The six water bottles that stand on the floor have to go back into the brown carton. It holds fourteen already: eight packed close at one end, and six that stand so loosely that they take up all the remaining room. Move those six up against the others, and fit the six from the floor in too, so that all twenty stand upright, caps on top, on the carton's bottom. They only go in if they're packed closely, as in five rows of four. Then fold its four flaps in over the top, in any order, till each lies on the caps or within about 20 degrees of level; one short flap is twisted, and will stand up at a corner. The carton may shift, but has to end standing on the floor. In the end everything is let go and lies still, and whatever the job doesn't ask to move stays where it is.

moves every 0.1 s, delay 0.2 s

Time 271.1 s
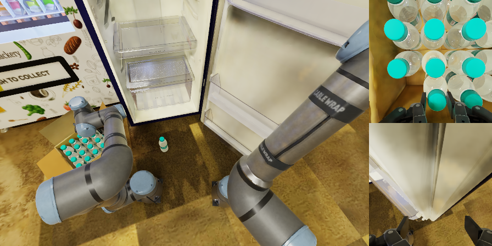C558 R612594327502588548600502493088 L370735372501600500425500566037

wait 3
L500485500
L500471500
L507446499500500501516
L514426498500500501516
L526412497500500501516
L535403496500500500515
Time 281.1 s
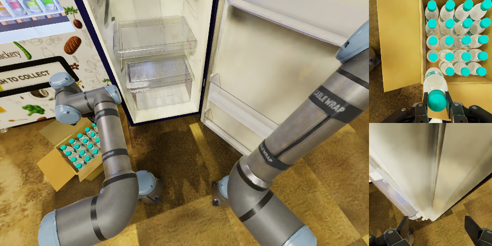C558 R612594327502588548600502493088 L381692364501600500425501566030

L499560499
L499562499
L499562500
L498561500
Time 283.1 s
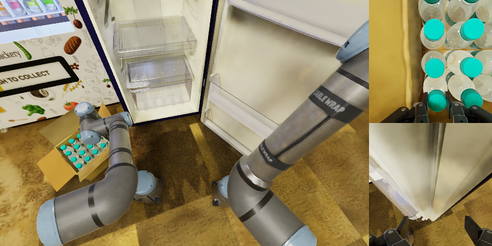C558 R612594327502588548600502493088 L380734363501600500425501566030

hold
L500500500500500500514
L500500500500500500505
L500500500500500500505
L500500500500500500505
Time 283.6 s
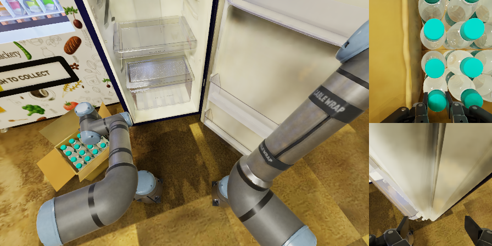C558 R612594327502588548600502493088 L380735363501600500425501566030

hold
hold
hold
hold
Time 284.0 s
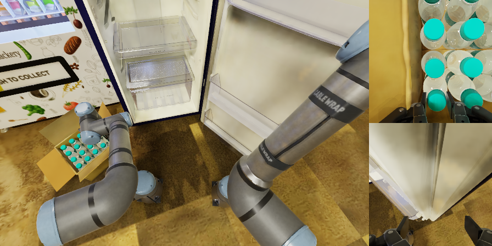C558 R612594327502588548600502493088 L380734363501600500425500566035

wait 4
L500485500
L500471500
L500446493500500501465
L501427487501500502465
L502413473502500503465
L503405461503500503490
L504404447503500504481
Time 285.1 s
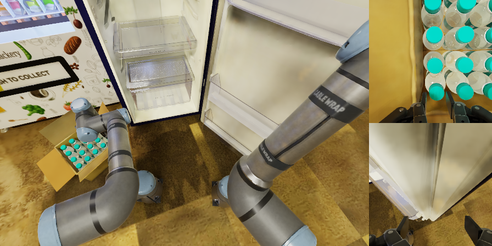C558 R612594327502588548600502493088 L381724362500600500425500566028

L505406437504500504500
L506413426504500505500
L507420418505500505500
L508437407505500505500
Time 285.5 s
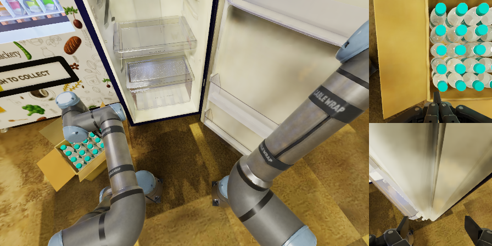C558 R612594327502588548600502493088 L382701351497600503425496566000

L509451399505500505500
L509483397504500505500
L509509398504500505500
L508543412504500505500
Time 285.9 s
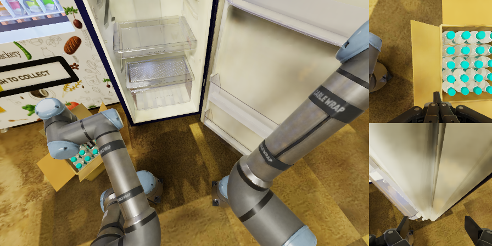C558 R612594327502588548600502493088 L384685330493600507425490566000

L508568426504500505500
L506585450504500504500
L504595470503500504500
L502586484502500503500
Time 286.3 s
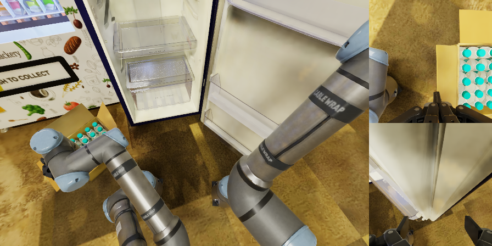C558 R612594327502588548600502493088 L386692308489599510426485565000

L501575492
L492558504
L484543513
L475515522
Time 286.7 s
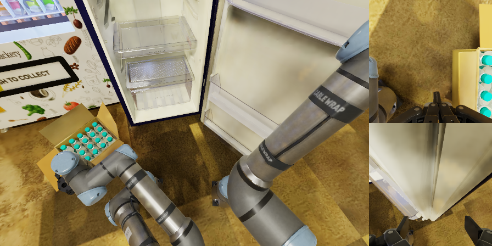C558 R612594327502588548600502493088 L387713303486598512426482565000

L469491529500500499500
L465473535498500497500
L462460540496500495500
L459461546494500493500
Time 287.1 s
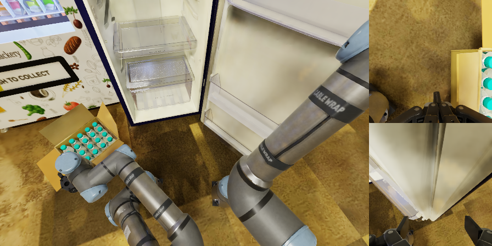C558 R612594327502588548600502493088 L382718307486598512426482565000

L456465551492500492500
L454475554491500490500
L452484557491500490500
L451498558492500492500
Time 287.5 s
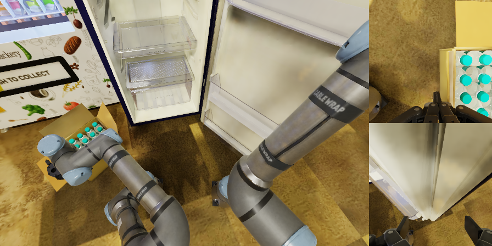C558 R612594327502588548600502493088 L371708318492599507425490566000

L452510558494500494500
L456523553496500496500
L461533549
L470534538
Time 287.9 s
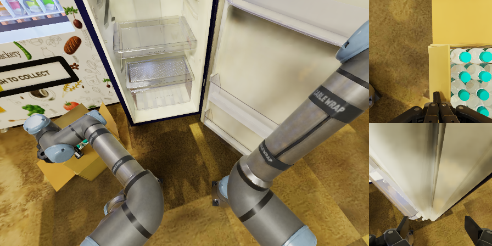C558 R612594327502588548600502493088 L360708330499600501425498566000

L477532529
L484528521
L488526515
L491524511
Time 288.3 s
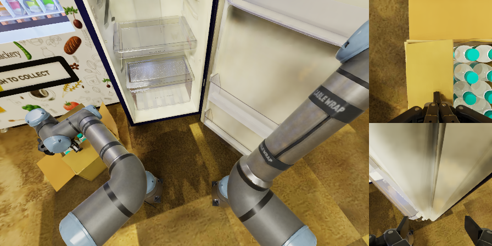C558 R612594327502588548600502493088 L352715340500600500425500566000

L493524509
L494523508
L495522507
L496516505
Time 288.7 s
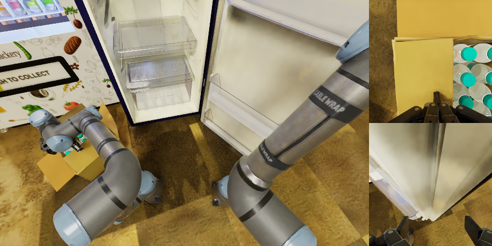C558 R612594327502588548600502493088 L349721343500600500425500566000

L498511503
L499506502
L499504501
L500502501
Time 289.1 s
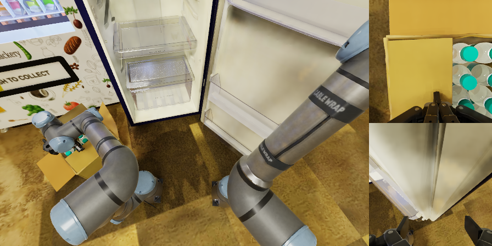C558 R612594327502588548600502493088 L348725344500600500425500566000

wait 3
L500487500
L500472500
L497448503
L494427505499500499500
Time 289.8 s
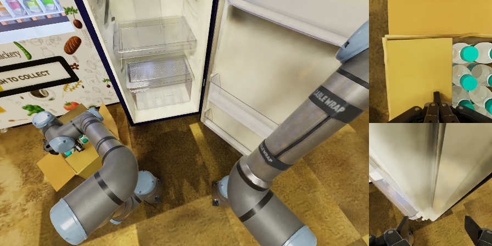C558 R612594327502588548600502493088 L348725344500600500425500566000

L478419519
L464416531498500498500
L449421543498500497500
L439427552497500497500
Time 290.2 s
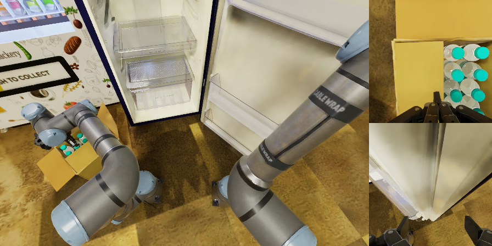C558 R612594327502588548600502493088 L346710346501600499425501566000

L432435559497500496500
L427442563497500496500
L422454567497500496500
L419464569497500496500
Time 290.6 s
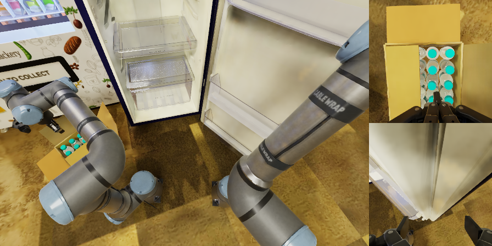C558 R612594327502588548600502493088 L330690359504600497425505566000

L418486570497500496500
L417505570496500496500
L426534562496500496500
L435558554497500497500
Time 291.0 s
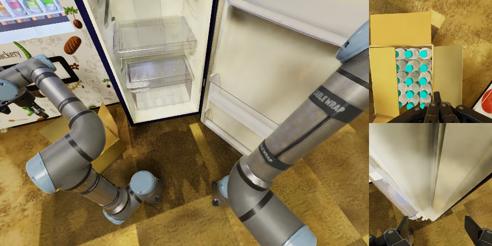C558 R612594327502588548600502493088 L313682373506600495425508566000

L455578538497500497500
L471591523498500498500
L484584513
L492576506
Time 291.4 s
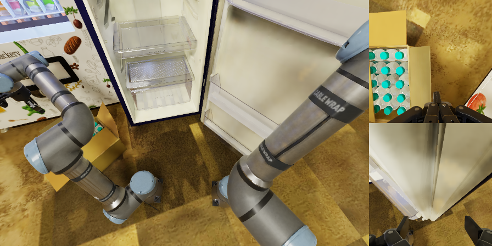C558 R612594327502588548600502493088 L296694386510599492425513565000

L505558494
L515544485
L527516474
L536491467
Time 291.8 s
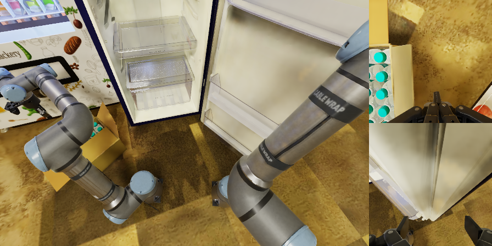C558 R612594327502588548600502493088 L294712388511599491426514565000

L543476461503500503500
L548467457504500505500
L553471454506500507500
L557476451508500508500
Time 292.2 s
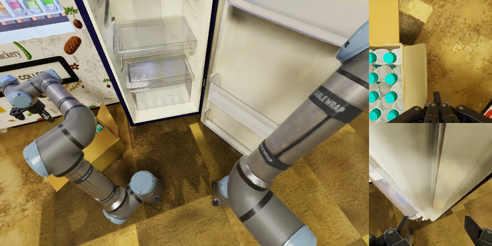C558 R612594327502588548600502493088 L302713381510599491426513565000

L559490449507500508500
L560502448506500507500
L556518452504500505500
L552531455503500503500
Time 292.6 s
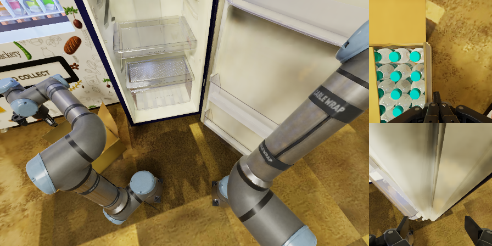C558 R612594327502588548600502493088 L315707370504600497425505566000

L541535465
L531535473
L522531481
L516527487
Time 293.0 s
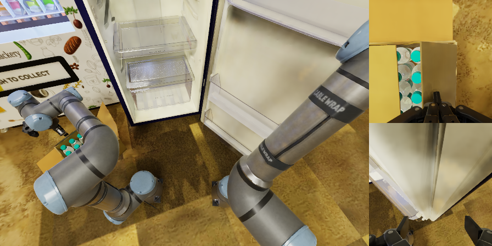C558 R612594327502588548600502493088 L328713360501600499425501566000

L512525491
L510524493
L508523494
L507522495
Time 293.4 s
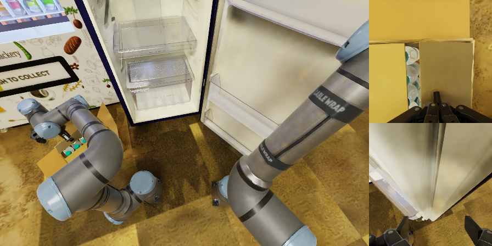C558 R612594327502588548600502493088 L333720356501600500425501566000

L505516496
L503511498
L502506499
L501504499
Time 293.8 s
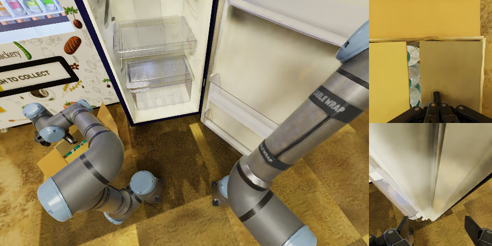C558 R612594327502588548600502493088 L334725355500600500425500566000

L501503499
L501502499
hold
hold
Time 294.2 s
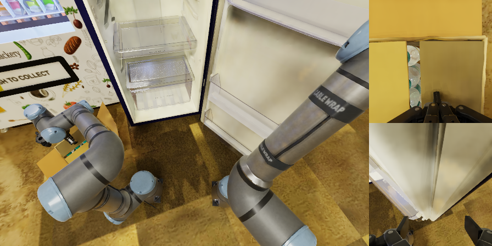C558 R612594327502588548600502493088 L335726354500600500425500566000

L500486499
L500471498
L490460481504500496500
L479453466509500492500
L464463442515500486500
L453476424520500482500
L445488412523499479500
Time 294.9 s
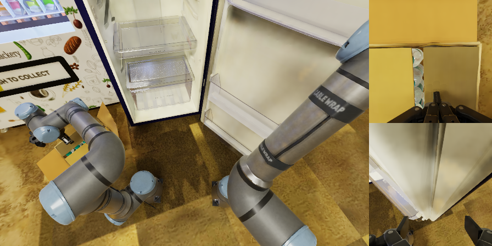C558 R612594327502588548600502493088 L333718351503600503425501566000

L440495404525499478500
L438499400527499477500
L437502398527499477500
L443514405528499477500
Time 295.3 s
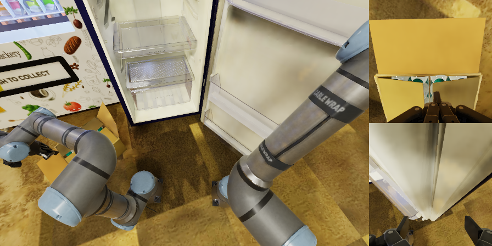C558 R612594327502588548600502493088 L321714331520596520425501566000

L449526412528499477500
L464544433523499480500
L476558451519499484500
L490565473513499489500
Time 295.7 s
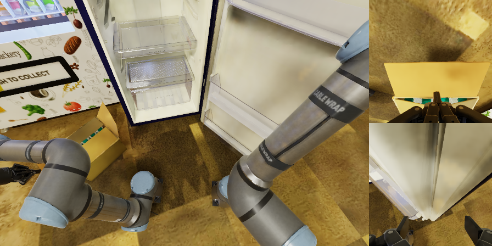C558 R612594327502588548600502493088 L308717308537583541425501566000

L501567489510500492500
L510558503506500495500
L515550512504500497500
L519541518
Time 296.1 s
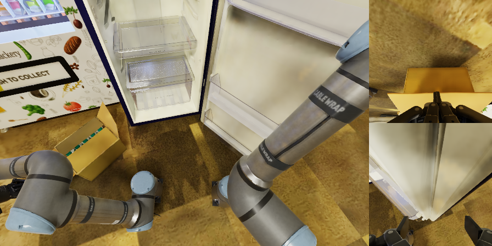C558 R612594327502588548600502493088 L304731299545573552425500566000

L522535523
L519514520
L515493516
L510468510497500503500
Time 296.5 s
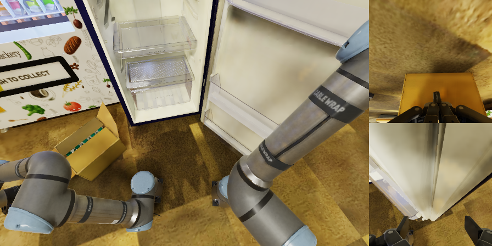C558 R612594327502588548600502493088 L308742303547571553425500566000

L506450505494500505500
L508437504488500510500
L512430505483500515500
L519429512479500519500
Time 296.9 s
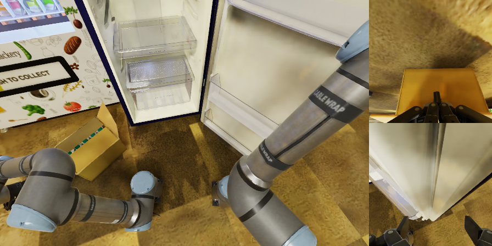C558 R612594327502588548600502493088 L311737306545572552425500566000

L526432519477500522500
L534439527475500523500
L540446534475500524500
L546457540474500525500
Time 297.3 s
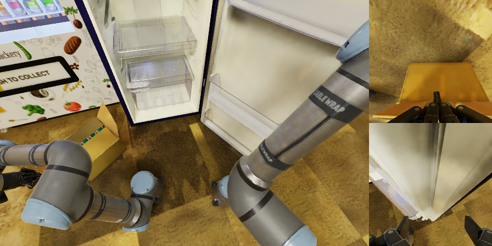C558 R612594327502588548600502493088 L315720309535585539425501566000

L551466544473500526500
L554480547475499525500
L555491549477499523500
L554508548484499517500
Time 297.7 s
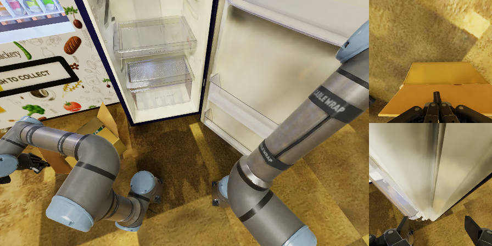C558 R612594327502588548600502493088 L325709318517597517425502566000

L552521546490500512500
L543528537495500507500
L534530529497500504500
L525528521
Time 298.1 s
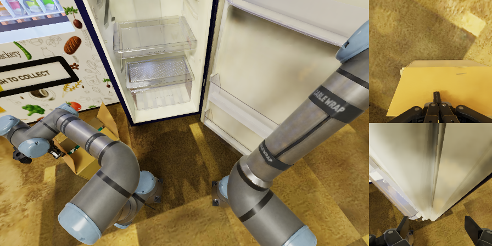C558 R612594327502588548600502493088 L340710332502600501425501566000

L518526515
L513524512
L510523510
L509522508
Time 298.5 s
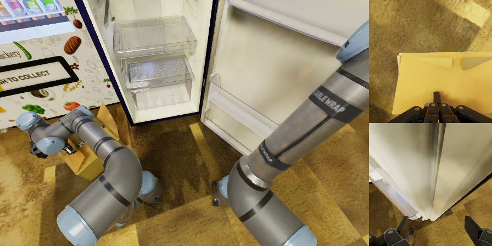C558 R612594327502588548600502493088 L345717337500600499425500566000

L507521507
L505516505
L503511504
L502507502
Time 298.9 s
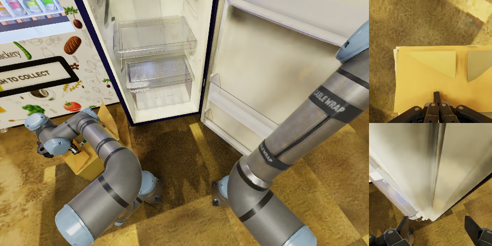C558 R612594327502588548600502493088 L347721339500600499425500566000

L501504501
L501503501
hold
hold
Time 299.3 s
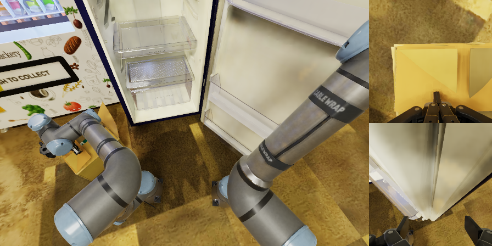C558 R612594327502588548600502493088 L348723339500600499425500566000

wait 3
L500486500
L500472500
L503447502501500498500
L505427505503500498500
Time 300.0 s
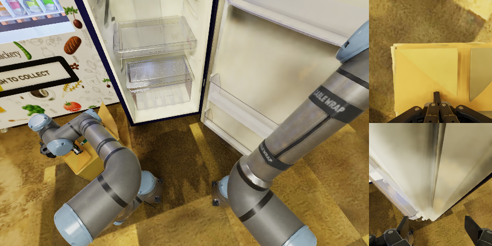C558 R612594327502588548600502493088 L348723339500600499425500566000

L521420518504500497500
L536418530505500496500
L552423543506500495500
L562428552507500494500
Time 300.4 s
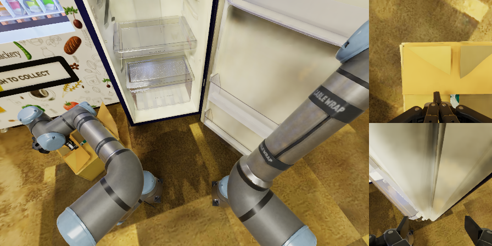C558 R612594327502588548600502493088 L349709341501600501425500566000

L570435558507500493500
L575440561508500493500
L579449564508500493500
L582456566508500493500
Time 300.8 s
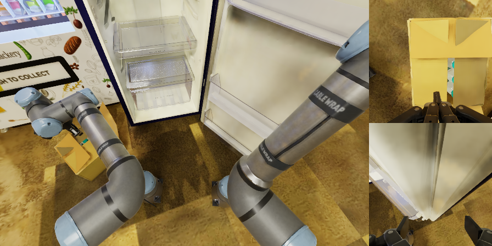C558 R612594327502588548600502493088 L363691353506600507425500566000

L584471568508500493500
L585483570507500493500
L579510565507500493500
L572533560507500493500
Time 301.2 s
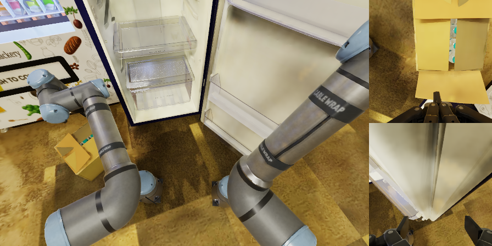C558 R612594327502588548600502493088 L384681372512598514425500566000

L553558543506500494500
L535575528506500494500
L520574515504500496500
L510568506503500497500
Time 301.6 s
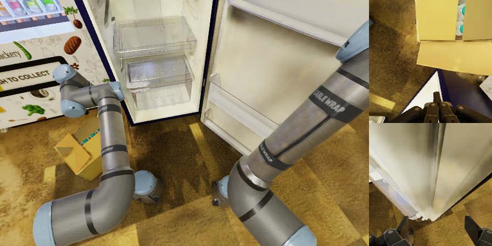C558 R612594327502588548600502493088 L398687385517597519425500566000

L498552494
L488539485
L473521473499500502500
L462506464497500503500
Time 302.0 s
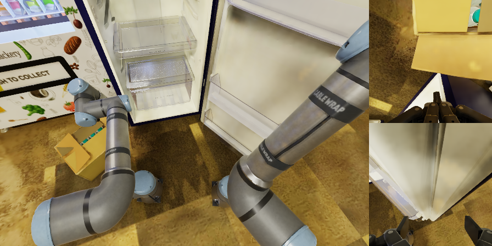C558 R612594327502588548600502493088 L401704387519596522425500566000

L451498458492500508500
L444496454487500512500
L439500455484500515500
L437507456481500517500
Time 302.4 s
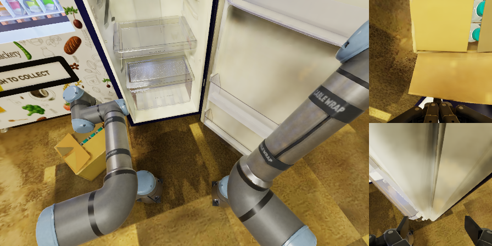C558 R612594327502588548600502493088 L392707378516597518425500566000

L441517462484500514500
L445525466488500511500
L457526474492500507500
L467526480495500504500
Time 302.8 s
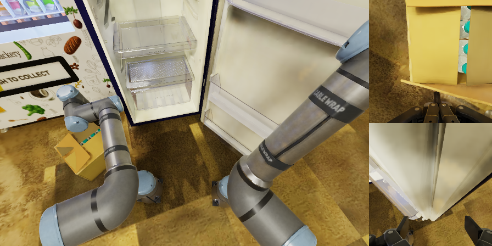C558 R612594327502588548600502493088 L379709369505600505425500566000

L476524486498500502500
L482522490
L486521492
L489521493
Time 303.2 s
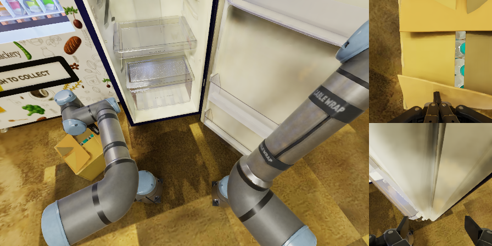C558 R612594327502588548600502493088 L370715364500600500425500566000

L491520493
L492520494
L494515495
L496510497
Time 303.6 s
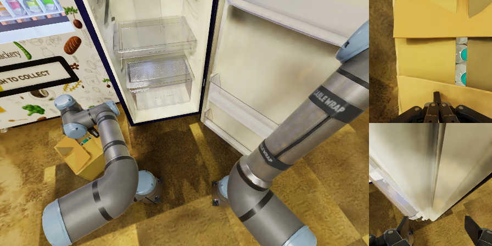C558 R612594327502588548600502493088 L368720362500600500425500566000

L498506498
L499503499
hold
hold
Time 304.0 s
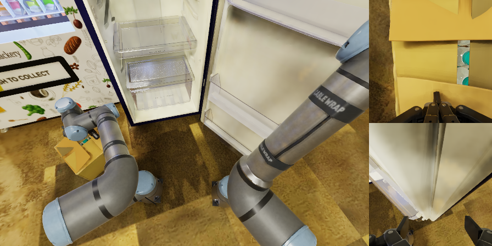C558 R612594327502588548600502493088 L366723361500600500425500566000

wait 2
L500489499
L500479499
L499460500
L499443501
L497429504500500500540
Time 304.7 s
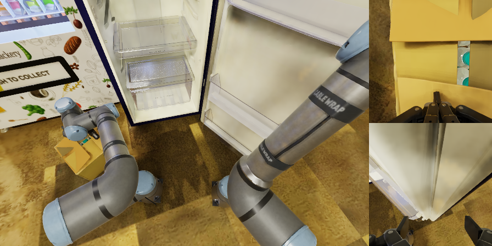C558 R612594327502588548600502493088 L366722361500600500425500566000

L495420507500500500540
L492418510500500500540
L489418513500500500540
L490430512500500500540
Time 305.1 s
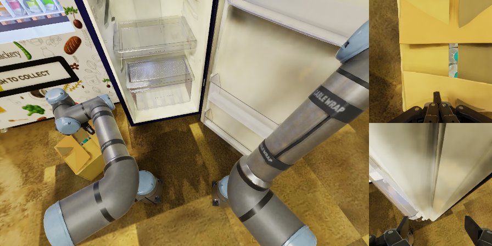C558 R612594327502588548600502493088 L366707362500600500425500566008

L491442511500500500540
L494460507500500500540
L496475504500500500540
L498485502500500500534
